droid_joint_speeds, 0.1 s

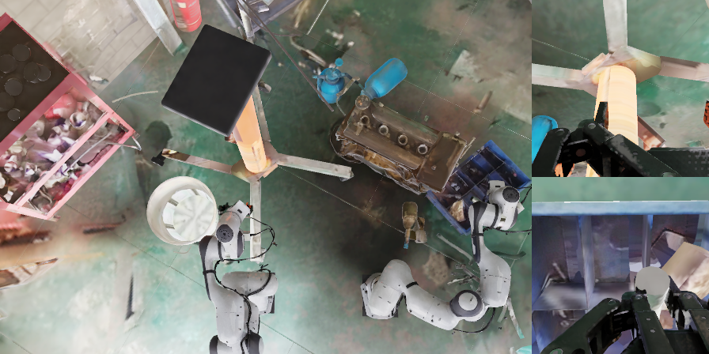R joints -118 68 89 -108 -68 99 -55, 390 -770 176, 3 2 -100, -65 76 0, 22. L joints 0 -63 9 -160 7 125 1, 349 363 404, 48 1 -88, -1 100 1, 87. Camera 1 7 2567, 21 10 -97, 2 -99 -10

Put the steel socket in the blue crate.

[0.09, -0.02, -0.07, 0.06, -0.04, 0.00, 0.06, 1.00, 0.00, 0.00, 0.00, 0.00, 0.00, 0.00, 0.00, 0.00]
